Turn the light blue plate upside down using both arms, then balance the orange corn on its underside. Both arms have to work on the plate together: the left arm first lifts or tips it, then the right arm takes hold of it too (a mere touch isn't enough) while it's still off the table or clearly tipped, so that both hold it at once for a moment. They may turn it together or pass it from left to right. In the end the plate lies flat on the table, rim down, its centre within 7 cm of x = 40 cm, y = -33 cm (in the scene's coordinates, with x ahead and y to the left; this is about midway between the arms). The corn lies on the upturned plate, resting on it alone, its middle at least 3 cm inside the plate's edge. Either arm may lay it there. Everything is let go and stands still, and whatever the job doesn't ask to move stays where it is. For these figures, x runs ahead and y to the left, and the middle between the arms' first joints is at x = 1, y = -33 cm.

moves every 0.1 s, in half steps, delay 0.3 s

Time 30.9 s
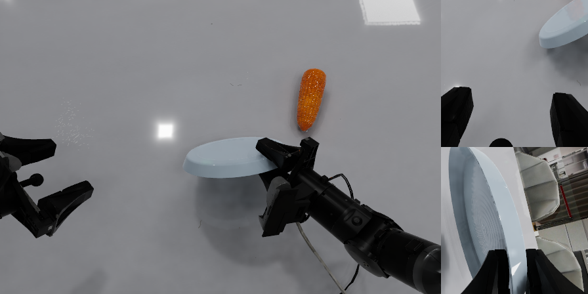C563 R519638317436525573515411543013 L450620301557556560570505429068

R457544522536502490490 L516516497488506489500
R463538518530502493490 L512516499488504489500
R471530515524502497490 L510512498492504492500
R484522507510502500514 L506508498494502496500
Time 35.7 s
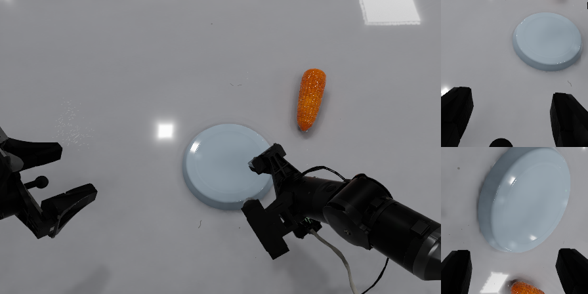C563 R524652306465583543449445566077 L451622300561555556569498427068

R512492547485546513500
R512492547485546515500
R514492547485546515500
R514492547487548515500
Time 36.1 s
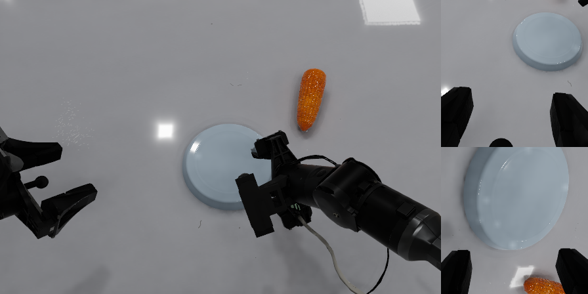C563 R524652311469585543468448579077 L451622300561555556569498427068

R516492547487548513500
R518490547489548514500
R520490547489548514500
R522488545491548514500
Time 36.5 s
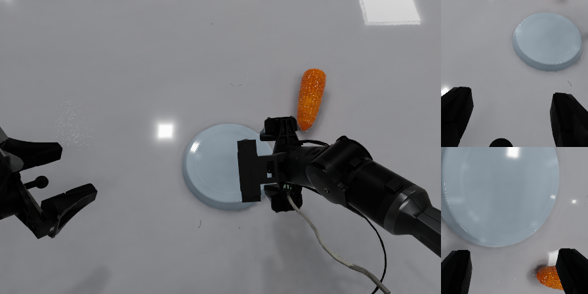C563 R525652318474586543494454589077 L451622300561555556569498427068

R522488545491548514500
R524488545491548514500
R526486545493548514500
R528486543495548514500
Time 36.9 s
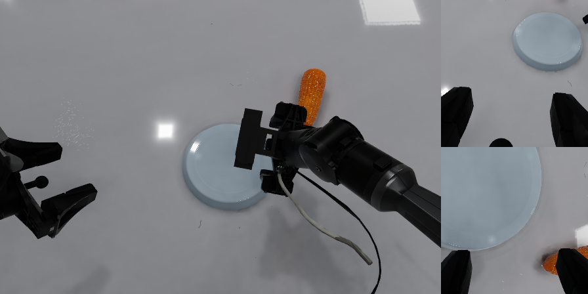C563 R527653325479588543522461590077 L451622300561555556569498427068

R528484543495548514500
R528482543495548514500
R530482543497548512500
R532482541497548512500
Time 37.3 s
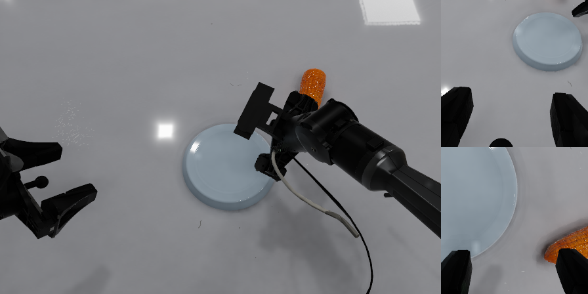C563 R529654332485589543548469582077 L451622300561555556569498427068

R534482542499550512500
R536480540499550512500
R538478540499550512500
R538478540501548512500
